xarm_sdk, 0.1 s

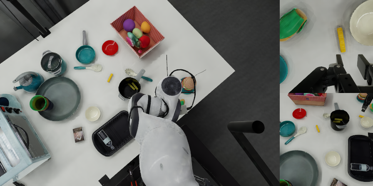R 380 -272 85, -1 0 -100, 45 89 0, 30. Camera 348 -105 1021, 14 -12 -98, -65 -76 0
arm.set_servo_cartesian([379.6, -272.4, 85.4, -179.8, -0.3, 153.0])
arm.set_gripper_position(291)

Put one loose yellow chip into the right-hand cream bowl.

arm.set_servo_cartesian([376.9, -271.0, 67.1, -179.9, -0.2, 153.5])
arm.set_gripper_position(289)
